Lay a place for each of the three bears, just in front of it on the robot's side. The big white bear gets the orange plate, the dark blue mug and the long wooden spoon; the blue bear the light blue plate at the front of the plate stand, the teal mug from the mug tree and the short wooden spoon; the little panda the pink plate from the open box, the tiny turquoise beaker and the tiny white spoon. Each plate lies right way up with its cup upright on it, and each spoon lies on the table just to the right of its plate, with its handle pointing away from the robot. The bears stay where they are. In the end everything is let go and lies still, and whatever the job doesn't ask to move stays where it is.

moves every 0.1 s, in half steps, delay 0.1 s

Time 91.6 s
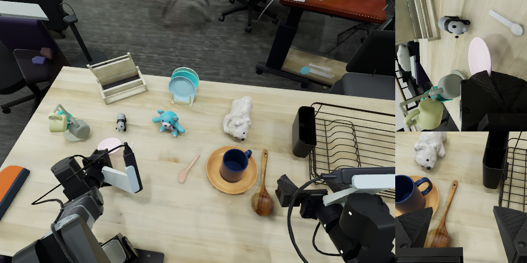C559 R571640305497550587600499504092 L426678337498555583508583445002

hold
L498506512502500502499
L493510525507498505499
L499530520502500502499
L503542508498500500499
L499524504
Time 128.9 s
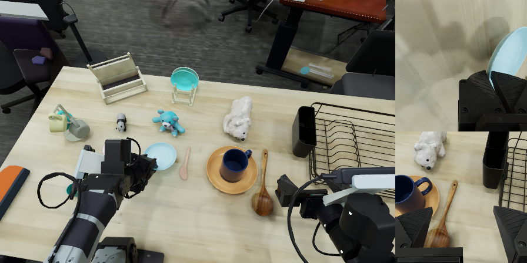C559 R571640305497550587600499504092 L465677323522584549535446576006

L499504506506496499495
L501502504506498499495
L500504498
L499506496
L499504496
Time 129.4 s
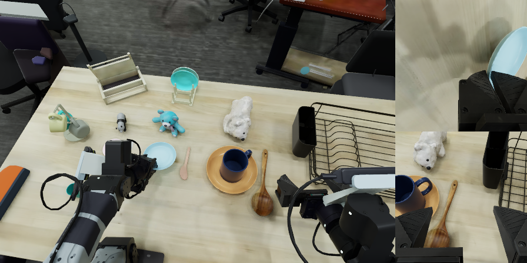C559 R571640305497550587600499504092 L465678324522583551534445576006

hold
L500496500
hold
hold
hold
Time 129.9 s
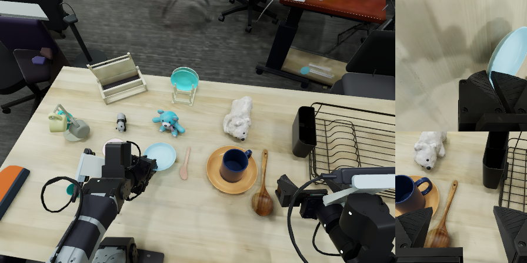C559 R571640305497550587600499504092 L465678324522582552533443575006

hold
L500510518504500501495
L503520538510498503495
L504540528504498503495
L506550511498500502495
L503532506
